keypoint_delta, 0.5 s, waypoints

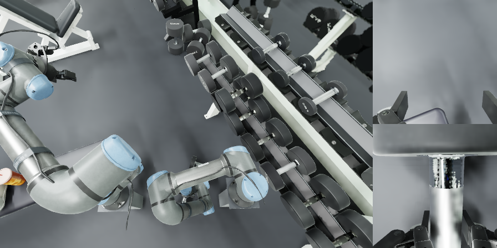R 0 1527 171, 0 100 0, 97 0 -26, 39. L -567 654 580, 0 89 46, 100 -2 5, 87. Camera 1574, 0 88 47, 100 0 0

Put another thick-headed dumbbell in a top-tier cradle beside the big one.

R500500500513500497487500503 L500501500504499500495500499
